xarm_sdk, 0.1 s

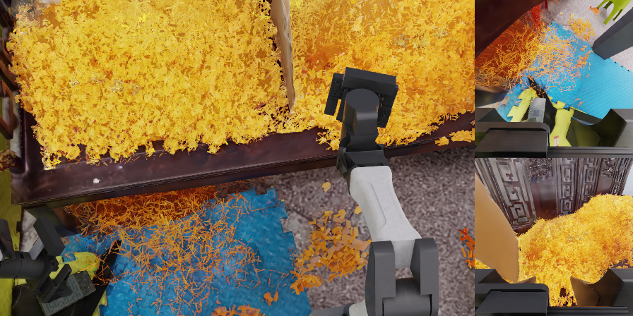R 458 -399 479, 86 -36 -36, -38 -92 1, 74. L 243 301 208, 3 -59 -80, -86 -42 28, 74. Camera -71 -56 1562, 37 -6 -93, -17 -99 0
right.set_servo_cartesian([458.0, -398.8, 479.0, 178.5, -69.2, -21.1])
right.set_gripper_position(846)
left.set_servo_cartesian([242.7, 301.2, 208.0, 160.8, -31.7, -53.6])
left.set_gripper_position(850)

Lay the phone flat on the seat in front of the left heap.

right.set_servo_cartesian([457.9, -398.8, 479.0, 178.6, -69.1, -21.1])
right.set_gripper_position(850)
left.set_servo_cartesian([262.3, 328.8, 138.1, 164.6, -30.3, -62.8])
left.set_gripper_position(847)
